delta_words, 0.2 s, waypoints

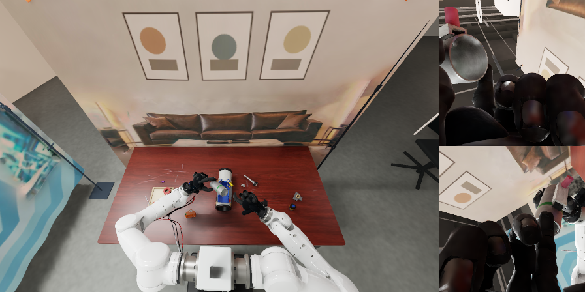R 101 946 416, -38 65 66, 57 72 -39, 59, tips -69 -117 166, -41 -188 170, -30 -151 102, -14 -149 95, -2 -130 70. L -48 955 502, 97 16 -17, 23 -77 60, 42, tips -33 126 204, -15 173 194, -1 133 118, 2 131 100, 14 126 83. Camera 1282, -1 77 63, 100 2 0

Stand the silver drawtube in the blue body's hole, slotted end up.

R left 24 up 17 near 9 tipaway 9 ccw 3 open 1l500500500 L right 0 close 13t499500500i500500500r500500500l500500500
